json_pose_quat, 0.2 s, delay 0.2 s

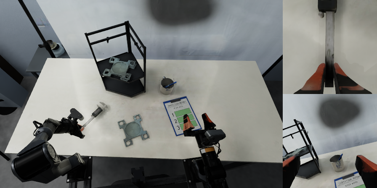R 186 -260 252, 98 19 6, 20 -91 -37, 100. L 204 328 37, 29 -22 -93, -61 -79 0, 14. Camera -102 -38 920, 52 2 -86, 2 -100 -2
{"right": {"position": [0.186, -0.260, 0.252], "rotation": [0.207, -0.682, 0.067, -0.699], "gripper": 0.100}, "left": {"position": [0.204, 0.328, 0.037], "rotation": [0.059, 0.931, -0.315, 0.174], "gripper": 0.014}}

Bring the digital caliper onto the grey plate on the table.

{"right": {"position": [0.200, -0.250, 0.255], "rotation": [0.160, -0.740, 0.013, -0.654], "gripper": 0.080}, "left": {"position": [0.217, 0.303, 0.037], "rotation": [0.070, 0.906, -0.381, 0.171], "gripper": 0.000}}
